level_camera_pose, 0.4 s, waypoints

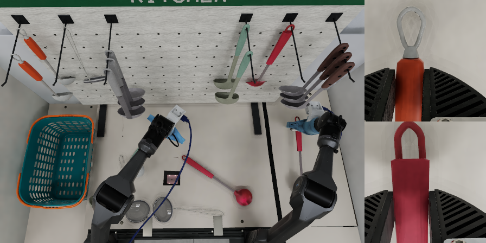R 506 960 295, 5 97 22, 99 -3 -12, 24. L -50 956 282, 2 97 22, 80 12 -59, 18. Camera 1021, 1 95 32, 100 -1 0
R627740324505597522599497488024 L487739321502597522580512441018

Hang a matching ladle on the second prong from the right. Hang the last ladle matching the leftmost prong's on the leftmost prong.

R626737324506597523599497488000 L488737321503597523580511440000
